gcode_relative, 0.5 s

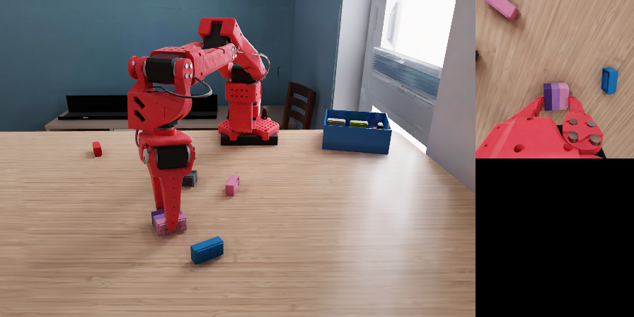R 280 -102 19, 13 -5 -99, 91 41 10, 29. Camera 653 -26 238, -92 1 -38, 1 100 0

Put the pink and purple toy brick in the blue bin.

G91 G1 X0.7 Y24.9 Z41.4 A0.1 B-0.6 C1.9 S18.5
